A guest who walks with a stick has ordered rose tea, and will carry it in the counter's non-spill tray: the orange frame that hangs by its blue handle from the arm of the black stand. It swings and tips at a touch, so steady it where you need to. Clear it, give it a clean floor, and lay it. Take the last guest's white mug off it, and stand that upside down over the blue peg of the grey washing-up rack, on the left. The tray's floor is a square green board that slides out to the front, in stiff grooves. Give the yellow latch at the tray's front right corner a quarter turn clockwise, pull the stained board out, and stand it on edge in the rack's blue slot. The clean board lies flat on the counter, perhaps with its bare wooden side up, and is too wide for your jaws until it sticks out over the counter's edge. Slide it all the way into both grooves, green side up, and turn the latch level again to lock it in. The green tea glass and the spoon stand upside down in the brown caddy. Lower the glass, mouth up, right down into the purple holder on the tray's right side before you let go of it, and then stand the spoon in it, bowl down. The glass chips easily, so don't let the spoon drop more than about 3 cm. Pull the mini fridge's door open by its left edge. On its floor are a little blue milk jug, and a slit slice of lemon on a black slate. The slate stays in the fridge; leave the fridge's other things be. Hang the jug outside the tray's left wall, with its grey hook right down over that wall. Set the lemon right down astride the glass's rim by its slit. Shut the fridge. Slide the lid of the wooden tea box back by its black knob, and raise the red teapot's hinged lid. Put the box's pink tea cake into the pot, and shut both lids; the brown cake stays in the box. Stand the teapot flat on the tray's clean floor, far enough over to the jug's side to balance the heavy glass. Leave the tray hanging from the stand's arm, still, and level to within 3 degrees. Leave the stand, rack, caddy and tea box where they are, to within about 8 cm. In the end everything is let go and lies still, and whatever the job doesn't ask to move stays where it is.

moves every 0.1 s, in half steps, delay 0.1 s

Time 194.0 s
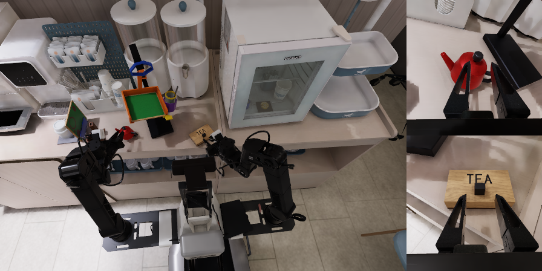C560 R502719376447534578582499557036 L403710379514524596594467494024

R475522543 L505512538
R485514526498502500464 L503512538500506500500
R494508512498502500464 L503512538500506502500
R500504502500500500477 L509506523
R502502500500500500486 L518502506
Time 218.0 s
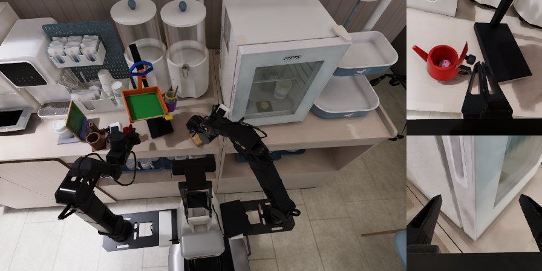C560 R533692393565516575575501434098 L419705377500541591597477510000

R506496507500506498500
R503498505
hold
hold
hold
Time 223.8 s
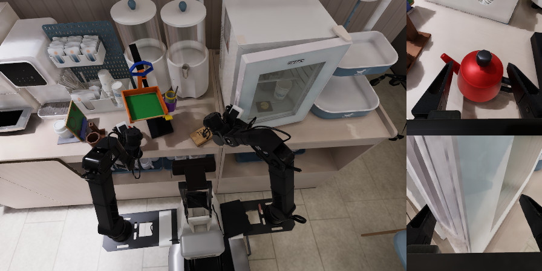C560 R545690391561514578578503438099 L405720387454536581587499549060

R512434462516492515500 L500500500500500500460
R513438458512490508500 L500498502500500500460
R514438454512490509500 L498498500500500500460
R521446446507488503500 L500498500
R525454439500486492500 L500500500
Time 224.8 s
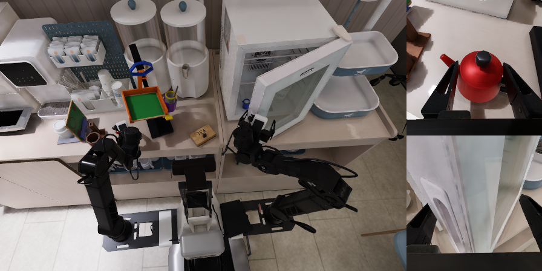C560 R555667367541509591591505459099 L406718386457540581589503545054

R545484445500472498500 L509422484499522504490
R544488449502476502500 L506426482499520504490
R548496448502478502500 L505428476501520504490
R552508447500478500500 L509432469499524506490
R552510449500480500500 L507434468501522506490
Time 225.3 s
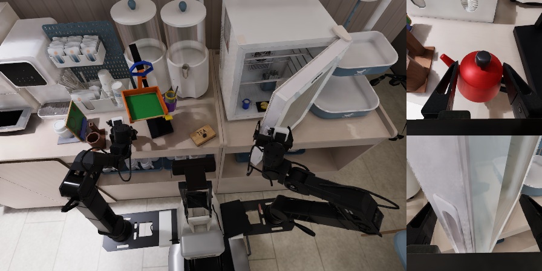C560 R564665355520509598598503479099 L408706380471545585596510527054

R553518453500486500500 L510434465505522503490
R555528455498490498500 L515438458505524503490
R557534452498492498500 L516438451505524503490
R538520469 L507456470505512503490
R538522469498502498500 L513458468506512501490
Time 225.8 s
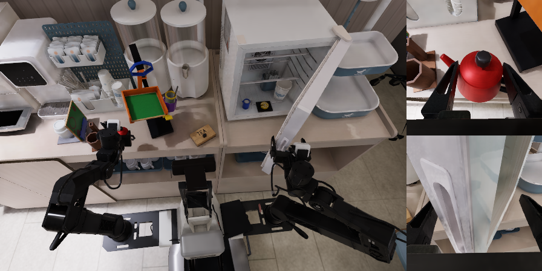C560 R575670344508510599600502491099 L412695369487547587599514507054

R545530463495506497500 L526454459506518499490
R553532455498506498500 L533442447507522496490
R540520466500508502500 L523450466508514498490
R550518466498522502500 L532454468509512494490
R549520464496522501500 L543456464508514488490
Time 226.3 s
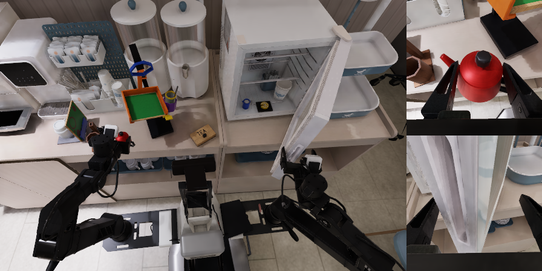C560 R585676336512513598599500488099 L417689359499548588599513494054

R554520457498524500500 L551450454509516486490
R536510469500516502500 L535456472510510490490
R533506472500520502500 L541460474509506484490
R538504469500528502500 L551462472509502475490
R542506468498530502500 L560458468509506475490
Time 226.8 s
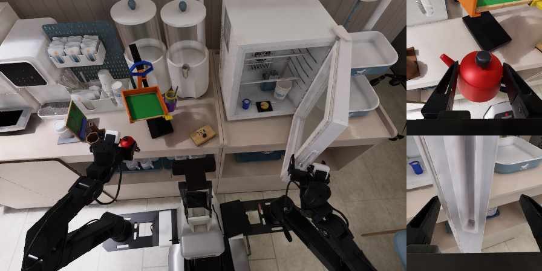C560 R594680329528515595596500471099 L427683350510547588599501488054

R538506469498530502500 L562452474510506471490
R538504467496532499500 L565446479507504466490
R531502472498528500500 L552452486506502474490
R524502478498524500500 L544450514507504486490
R522504481498524498500 L542452542507502494490
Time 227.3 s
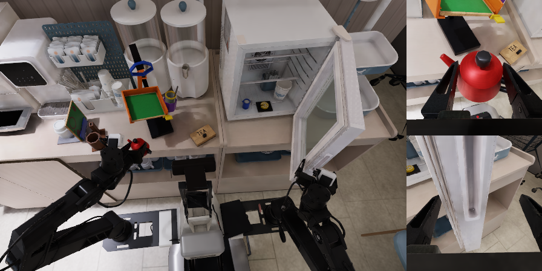C560 R602682322549518585587499451099 L439676345521541589597481486054

R524504480496526499500 L545448555505500495490
R514502489498516498500 L533454564505500503490
R505500495 L519458574507502511490
L508464580507500513490
L502472555506498507490
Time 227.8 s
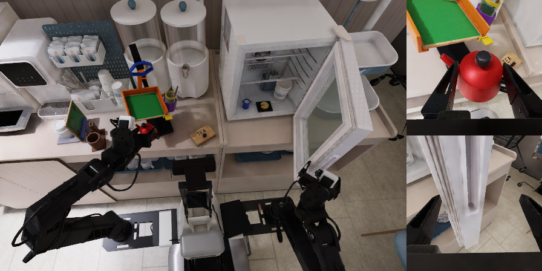C560 R605682319560519578580498440099 L447669358520542588598486484054

L496476554506500507490
L490480564505500513490
L483480580506498515490
L490484556504498507490
L483484553506500507490
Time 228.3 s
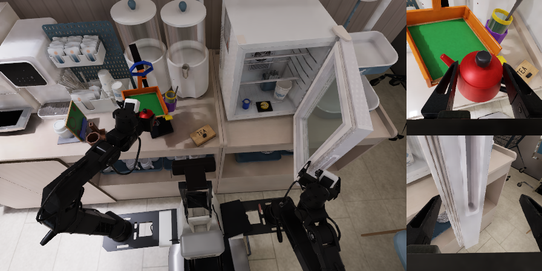C560 R605682319560519578580498440099 L445668373516544588599498484054

L477482563507502511490
L472486574507498511490
L481488553506498507490
L483488541506500507490
L482484537506502507490
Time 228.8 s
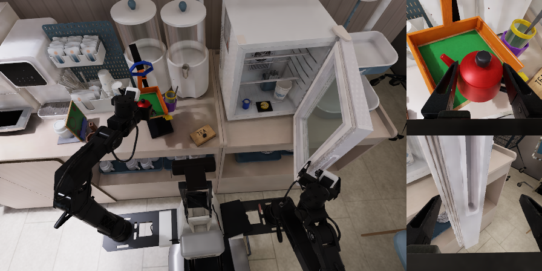C560 R605682319560519578580498440099 L440669385512546588598507482054

L480484537505500505490
L484488530505498503490
L487484525507500503490
L490484521507500503490
L492482518506500501490
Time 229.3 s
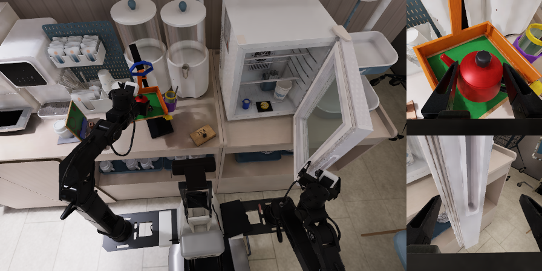C560 R605682319560519578580498440099 L436670392511547588598512482054

L494482518506500501490
L492484518506500501490
L492484518507500503490
L494484512506500501490
L497482507506500499490
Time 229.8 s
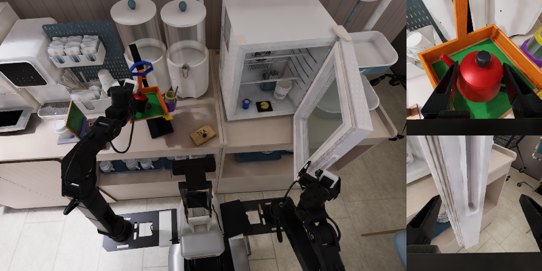C560 R605682319560519578580498440099 L435670395510547588597514482054

L499480504508500498490
L501480504508500498490
L501480504506500499490
L500484502
L500484502
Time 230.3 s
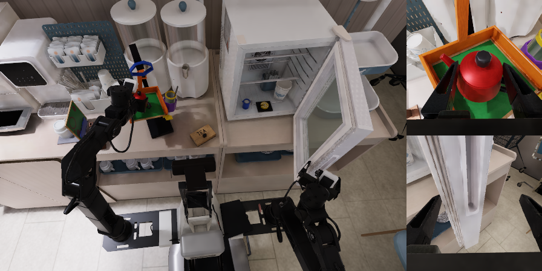C560 R605682319560518578580498440099 L434669395510546588597514482054

L500490502
L500492500
L500494500
L500496500
hold
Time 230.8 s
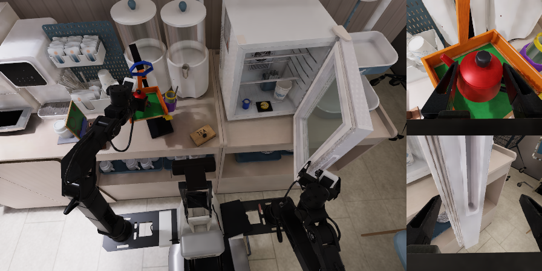C560 R605682319560518578580498440099 L435668396510545589597514482054

hold
hold
R489504486497496505500 L490500500501500504490
R479510472495492507500 L482500500499500506490
R468504475499482506500 L476500501499500506490
R454500488501470504500 L476502501497500507490
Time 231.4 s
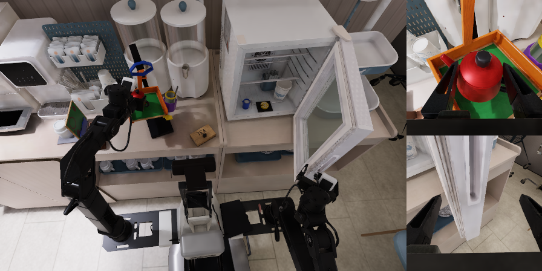C560 R602684317555522581583499444099 L432667396509545589597517482054

R448498497501464504500 L482508500
R449496501501464504500 L492512500
R448496506500464502500 L498516498
R446496508500464502500 L498520498
R447496510500464502500 L498518498
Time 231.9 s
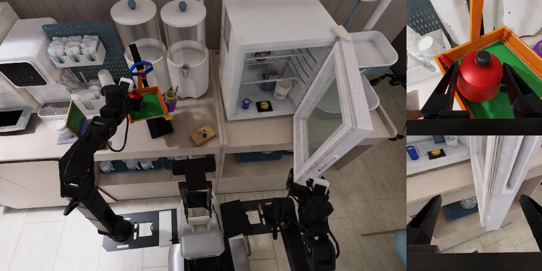C560 R589684317526524594596501473099 L429669396508545589597519482054

R449494512500464500500 L497518497
R448494514498462500500 L498514498
R446494516496462501500 L498512498
R446494523496462499500 L504514501502500491490
R447492527496462499500 L511518502504500483490
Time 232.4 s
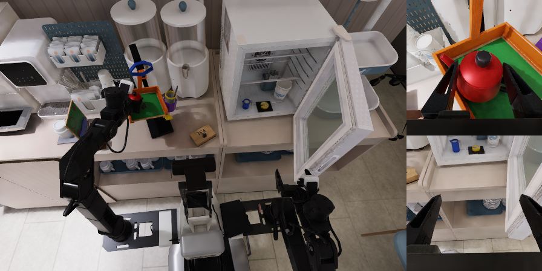C560 R575682320495524597600501505099 L429671396508544589597518482054

R448490543494466499500 L515522501503500479490
R451492556491468498500 L513524501504500481490
R466496549491478498500 L510522500501502487490
R471498554491484498500 L506520499497502495490
R476496565493488497500 L502518498
